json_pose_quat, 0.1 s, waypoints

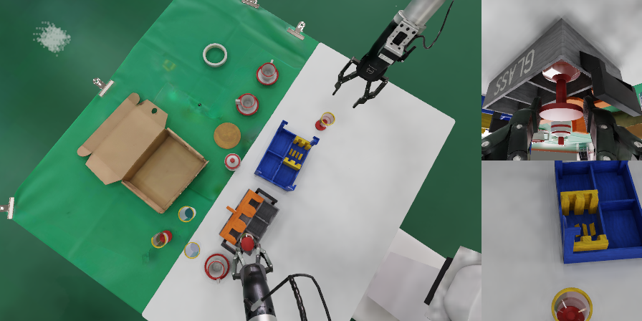R 297 -359 160, 1 49 -87, 100 -2 0, 68. L 301 191 83, 44 -45 -77, 71 70 0, 43. Camera 402 84 886, 8 -13 -99, -83 -55 0
{"right": {"position": [0.297, -0.359, 0.160], "rotation": [0.180, -0.690, -0.677, -0.181], "gripper": 0.068}, "left": {"position": [0.301, 0.191, 0.083], "rotation": [0.309, 0.364, 0.869, -0.131], "gripper": 0.043}}

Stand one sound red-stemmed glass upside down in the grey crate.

{"right": {"rotation": [0.182, -0.689, -0.678, -0.182]}, "left": {"position": [0.300, 0.191, 0.083], "rotation": [0.310, 0.365, 0.868, -0.133], "gripper": 0.055}}
